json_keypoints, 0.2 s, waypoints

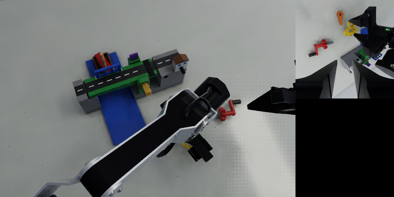R 245 -270 180, 29 54 -79, 1 83 56, 31. L 250 -132 42, 7 -17 -98, 92 39 0, 68. Camera 109 2 636, 41 -9 -91, -22 -98 0
{"right": {"points": [210.1, -334.5, 274.8, 244.6, -290.9, 165.6, 244.9, -249.1, 194.0]}, "left": {"points": [241.0, -111.4, 159.7, 290.5, -114.4, 41.9, 209.3, -149.1, 41.7]}}

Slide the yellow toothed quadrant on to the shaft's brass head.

{"right": {"points": [209.8, -333.8, 275.3, 244.6, -290.0, 166.3, 244.7, -248.7, 194.4]}, "left": {"points": [250.8, -81.3, 172.3, 279.6, -118.5, 59.3, 232.4, -127.2, 60.3]}}
